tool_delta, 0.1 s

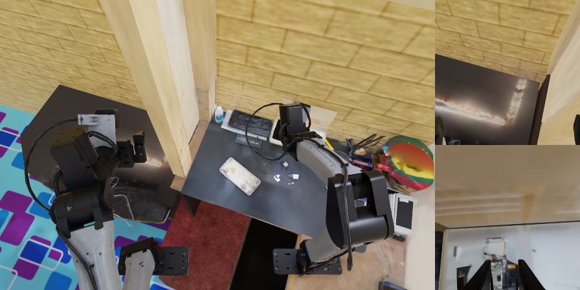R 245 804 429, 21 77 60, 94 1 -34, 20. L -237 568 287, 1 55 83, 100 -1 0, 98. Camera 868, 0 91 42, 100 1 0

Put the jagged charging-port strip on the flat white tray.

R497500502500499500496 L500500500500500500500
